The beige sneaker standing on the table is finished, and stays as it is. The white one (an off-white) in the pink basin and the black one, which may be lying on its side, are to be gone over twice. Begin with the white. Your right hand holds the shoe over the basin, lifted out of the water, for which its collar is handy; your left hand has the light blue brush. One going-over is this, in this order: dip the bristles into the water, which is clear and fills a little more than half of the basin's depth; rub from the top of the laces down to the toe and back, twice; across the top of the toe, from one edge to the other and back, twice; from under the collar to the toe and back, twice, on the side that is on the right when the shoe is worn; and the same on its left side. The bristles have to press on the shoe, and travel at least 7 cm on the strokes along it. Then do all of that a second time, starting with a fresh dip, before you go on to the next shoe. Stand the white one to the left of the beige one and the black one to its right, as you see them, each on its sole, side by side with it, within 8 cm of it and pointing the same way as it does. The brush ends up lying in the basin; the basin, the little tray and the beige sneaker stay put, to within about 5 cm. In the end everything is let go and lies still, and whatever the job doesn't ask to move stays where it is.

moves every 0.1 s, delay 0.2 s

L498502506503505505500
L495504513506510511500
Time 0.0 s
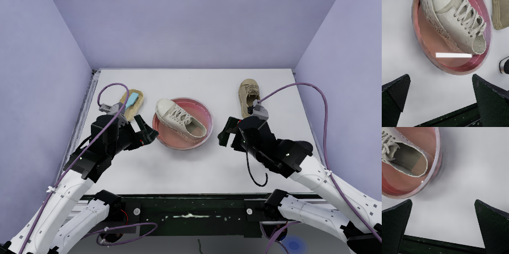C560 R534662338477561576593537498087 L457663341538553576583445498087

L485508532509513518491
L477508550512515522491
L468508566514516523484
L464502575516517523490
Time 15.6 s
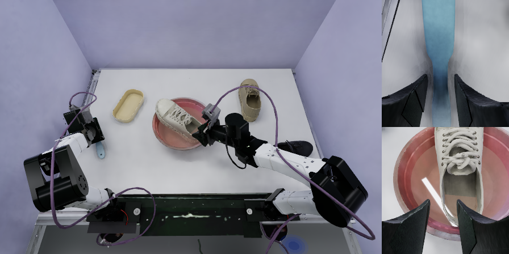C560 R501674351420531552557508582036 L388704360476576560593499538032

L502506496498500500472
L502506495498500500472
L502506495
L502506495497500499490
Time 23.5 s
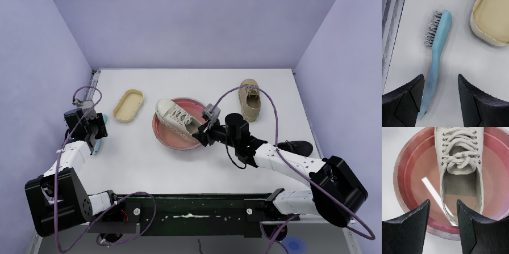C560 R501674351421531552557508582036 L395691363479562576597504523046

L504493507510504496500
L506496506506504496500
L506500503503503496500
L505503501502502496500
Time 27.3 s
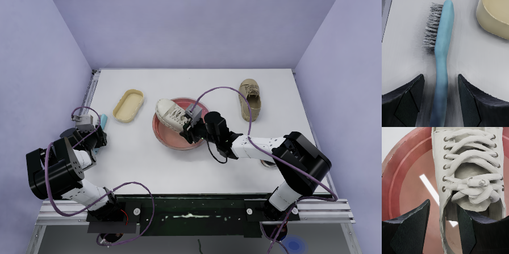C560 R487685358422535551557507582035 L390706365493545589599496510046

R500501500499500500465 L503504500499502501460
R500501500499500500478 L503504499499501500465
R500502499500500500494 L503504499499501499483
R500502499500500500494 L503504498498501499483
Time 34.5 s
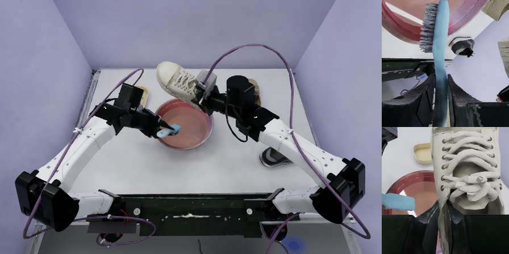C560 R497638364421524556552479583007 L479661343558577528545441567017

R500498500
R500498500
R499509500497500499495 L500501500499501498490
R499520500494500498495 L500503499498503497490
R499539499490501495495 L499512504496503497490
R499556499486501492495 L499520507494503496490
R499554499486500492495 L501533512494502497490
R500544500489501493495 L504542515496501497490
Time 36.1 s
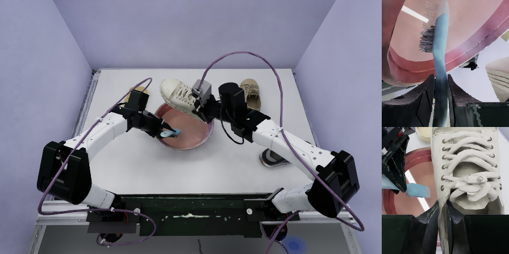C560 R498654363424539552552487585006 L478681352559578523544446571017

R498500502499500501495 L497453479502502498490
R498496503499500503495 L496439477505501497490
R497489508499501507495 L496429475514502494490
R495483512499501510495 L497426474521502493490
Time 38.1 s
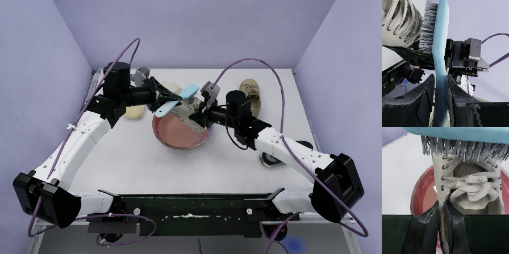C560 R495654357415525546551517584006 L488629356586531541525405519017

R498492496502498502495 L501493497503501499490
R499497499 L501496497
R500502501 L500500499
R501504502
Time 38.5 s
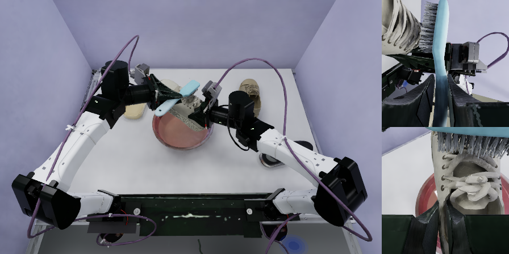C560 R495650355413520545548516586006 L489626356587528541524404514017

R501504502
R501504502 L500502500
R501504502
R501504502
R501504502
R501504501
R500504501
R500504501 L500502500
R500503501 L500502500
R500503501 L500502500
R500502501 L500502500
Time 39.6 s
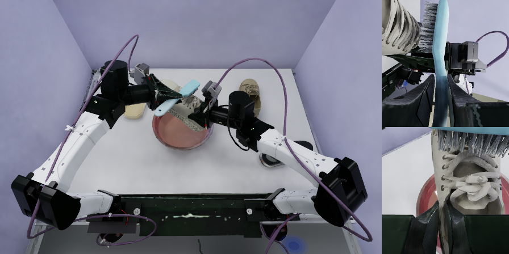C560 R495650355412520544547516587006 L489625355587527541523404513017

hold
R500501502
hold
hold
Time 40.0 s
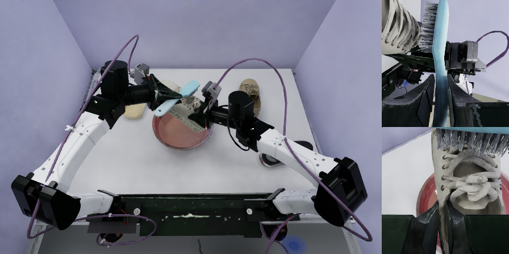C560 R495651355413521544547517587006 L488626355587527541524404514017

hold
R500498500
R500498500
R500498500 L502513498497501502490
R500498500 L505526495495502503490
R500498500 L504533495493502504490
R500498500 L503539496491501504490
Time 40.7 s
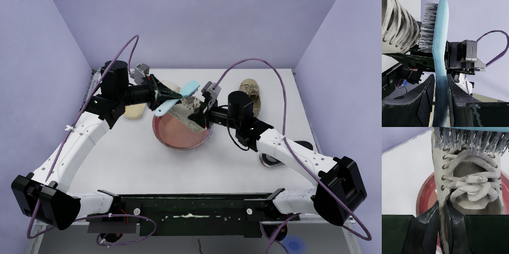C560 R495651355413521544547517586006 L489626355587528541524404514017

R500498500 L489531505491495503490
R500498500 L477520513493491501490
R500498500 L457514525504487505490
R500498500 L439511535515485510490
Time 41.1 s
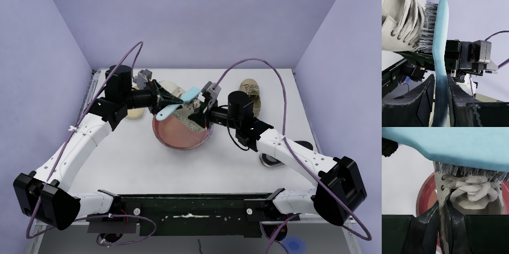C560 R495651355413521544547517586006 L489631354587531539526405518017

R500498500 L441509531514485509490
R500498500 L451507525508486506490
R500497501 L483509507499494501490
R500497501 L508511494492500497490
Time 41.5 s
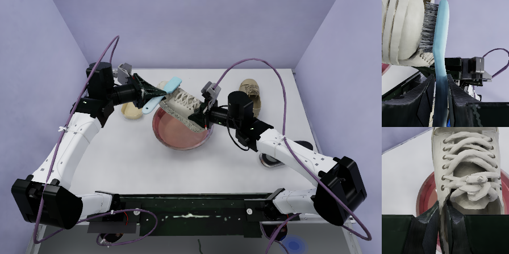C560 R495652355413522544547517586006 L473631364578530554528405512017

R500497501 L535512479484506493490
R499497500 L555514468476510490490
R499497500 L556516465482514494490
R499497501 L546519471490514500490
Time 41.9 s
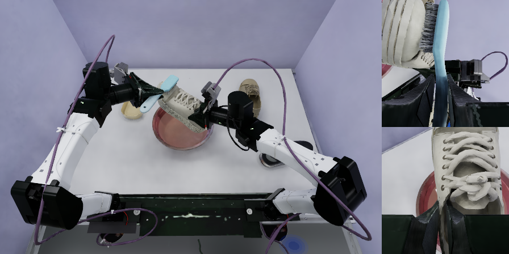C560 R495652355413522544548517586006 L475631363579530553527405515017

R500497501 L512517493494504501490
R500497501 L486514510495494500490
R499497500 L458510526506488505490
R500497500 L440509534516485509490
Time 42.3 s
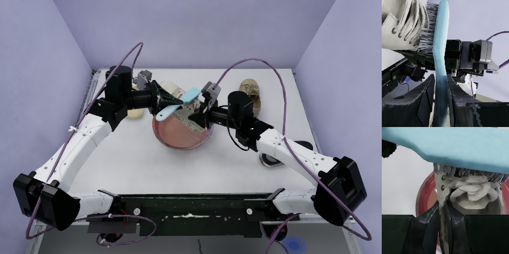C560 R495652355413522544548517586006 L489632354587532539526405519017

R500498500 L442507531514486509490
R500498501 L451505525509486506490
R500498500 L483507508499494501490
R500498500 L507509495493500498490
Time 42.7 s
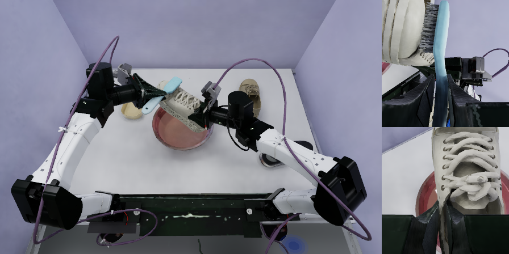C560 R495652355413522544548517586006 L473631364578530554528405512017

R500498500 L534511481484506493490
L554512469476510490490
R499498500 L557515466481514494490
L547519471490514500490
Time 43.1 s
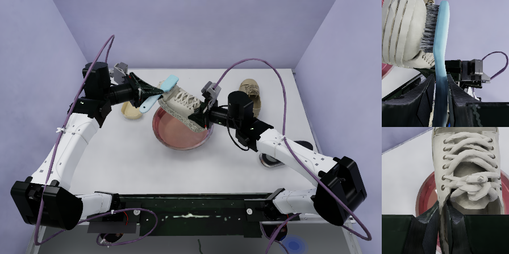C560 R495651355413521544548517586006 L475631363579530553527405514017

L523512487497508501490
R500500500501500500495 L507503498501502501490
R500502501504499497495 L495492508505498501490
R499504502507498495495 L490484513509496502490
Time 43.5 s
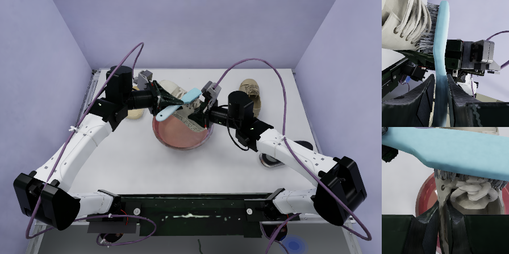C560 R495651355413521544548517586006 L490632353587532538527405518017

R500507505513496492495 L480479526512492504490
R500508507518495489495 L472479538514489506490
R501506507519495489495 L467490544511487509490
R503503507519496490495 L466501545508487510490
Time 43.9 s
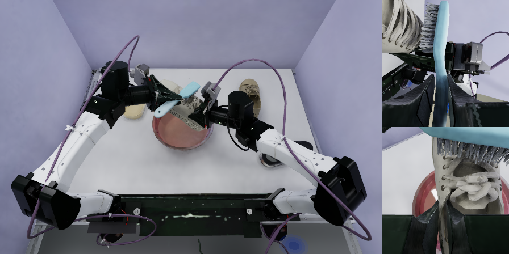C560 R495651356413521544547512587006 L488627355586529541527404512017

R503501505514497492495 L474510533503490509490
R503500504511498495495 L480513523500493507490
R502500502507499497495 L488516513498495505490
R501500501505499498495 L491517508497497503490
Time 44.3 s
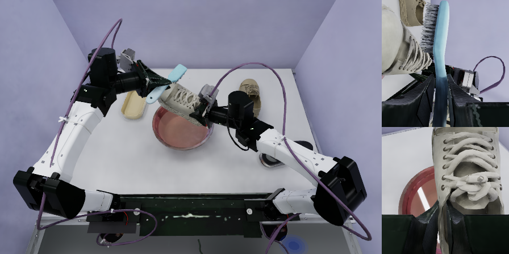C560 R496651357413521544544493590006 L478623368578530555533406505017

R500501500503499498495 L491521507495497502490
R501501500502499498495 L491527507493497502490
R499502496489502505495 L490527498493497502490
R497502492476505512495 L490527488494497502490
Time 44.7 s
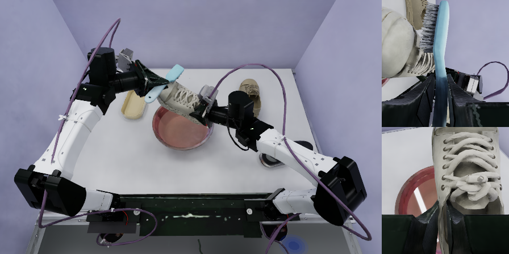C560 R496651357413520544543490590006 L476624370576532556535406506017

R494500487461507519495 L485526473495496501490
R492499484452509524495 L479520460498495501490
R494498489460509520495 L477518462499494501490
R496498492471507514495 L479517472499494501490
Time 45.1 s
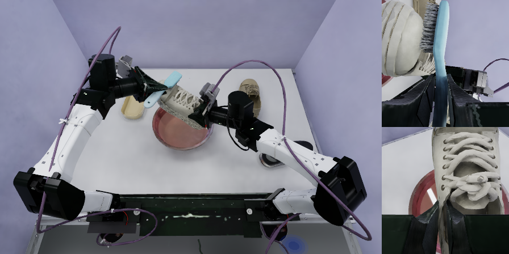C560 R494651355412520543546511588006 L474630366575535556536407510017

R500500500496502502495 L491518497496497501490
R504503505516497492495 L501522515493499501490
R507503511533494483495 L511517533492502501490
R508503514545491477495 L516508543495503501490
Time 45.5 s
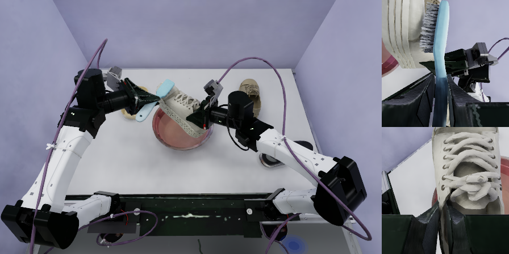C560 R494650353412520543548536580006 L470630357573533559535407509017

R505499510539491481495 L514499539
R503497507530492486495 L510496529500500501490
R499496499506497499495 L502499506
R496496493486501509495 L497502490
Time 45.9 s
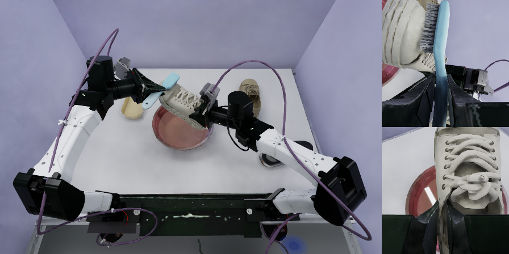C560 R496652357414522546547501588007 L473631369575536556535407512017

R492496487468505518495 L490507472500497501490
R490495484456507524495 L484511458501496501490
R492495486462506521495 L481516460500495500490
R494496489471504516495 L482517471499495500490
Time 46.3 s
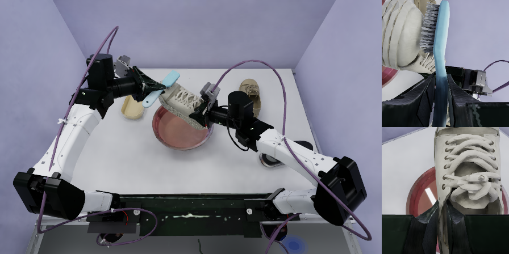C560 R495651356414521546549511587007 L473630366574535557536407511017

R498498496496499503495 L491518498496497501490
R501501501516495492495 L502521517493499501490
R504502507533491483495 L512516533493502501490
R506502510544489477495 L517505543495503501490
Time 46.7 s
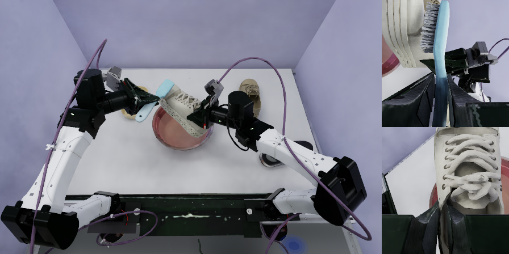C560 R494651354413521546550535579007 L469630357573534560535407509017

R504498509539489482495 L515496538499502501490
R502496506530491487495 L510493529
R500496502518493493495 L506490513502500500490
R499496500512495496495 L504487505504500500490
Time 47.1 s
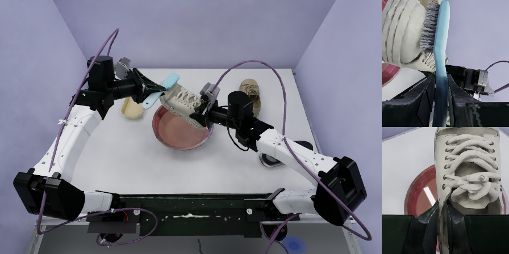C560 R496652357414522546548501588007 L473631369575536556536407512017

R499498499507496498495 L503488501504500500490
R500499499505498498495 L503488501503500499490
R501503505508502494495 L505484502501500497490
R503506510512507490495 L509480502499501495490
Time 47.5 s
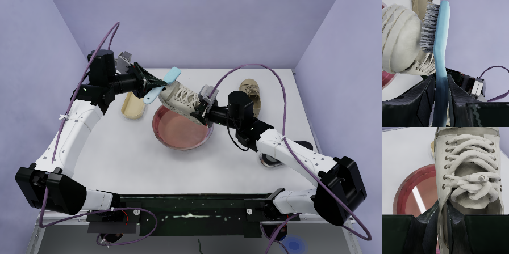C560 R496651358414521546545489589007 L474627371575534557536407509017

R504513512519513482495 L521485505490501493490
R503519512523517474495 L531494508482501491490
R504524506526518467495 L542511506475500493490
R509529503526520463495 L545524502472497496490
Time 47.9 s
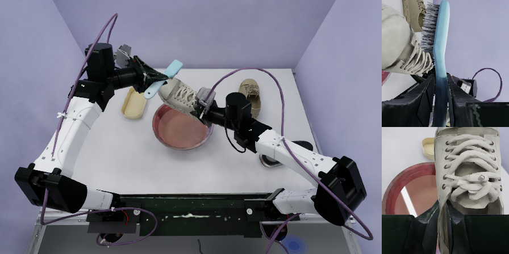C560 R496651360418522553548475584007 L478620372577531556532406507017

R511533504522518462495 L544530491475497501490
R513537507518518463495 L541529483479497504490
R512536509511514469495 L529522482486498505490
R511531508507511476495 L520517486490498504490
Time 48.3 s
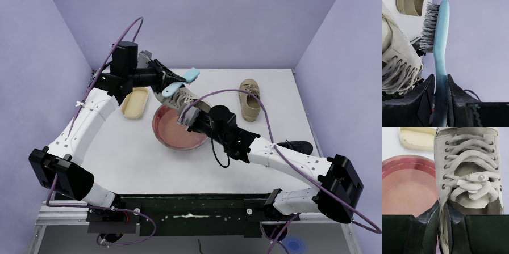C560 R492652357430525567546443568007 L492626370579540546531409527017

R510521506503508483495 L508512495494497503490
R509513505502506489495 L502508501495496502490
R507510504501505492495 L499506503496497501490
R506510503500504493495 L499505503497497500490
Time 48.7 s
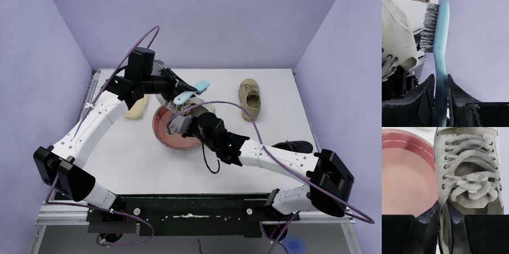C560 R493659359440531574539430560007 L500630364578546541535412533017

R505511502499504494495 L500504503497498500490
R505511502499503494495 L501504502498498500490
R504511501499503494495 L500504502
R504510500499502495495 L500503502
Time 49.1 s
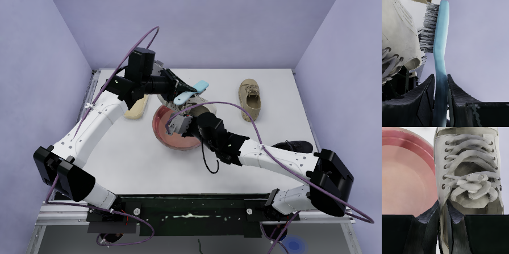C560 R493658359442531576538429558007 L499630365577548542535413534016

R503507500499501497495 L500503502
R502503500 L500503501
L500503501
L500503500
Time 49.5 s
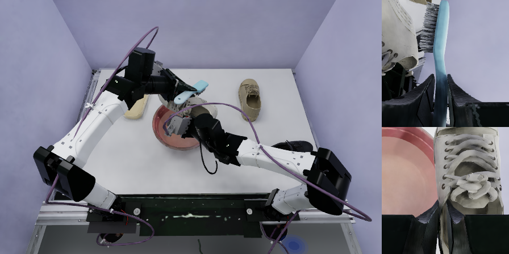C560 R494661359445534576536427558007 L499630365577548542534413536016

L501502500
L501502500
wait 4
L502513497497504500490
L505524493494508501490
R500499499501499498495 L502529490496509503490
R500498500503498497495 L499528488500510505490
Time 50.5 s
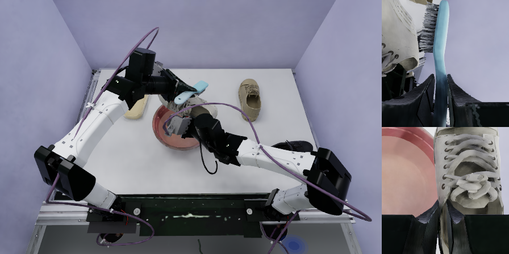C560 R494661359446534576536427558007 L499632365577549542535414537016

R500498500503498496495 L484515498503505504490
R500498501503498497495 L471505509504499503490
R499496501501500501495 L448502529499487500490
R500497500499502504495 L429501547494477498490
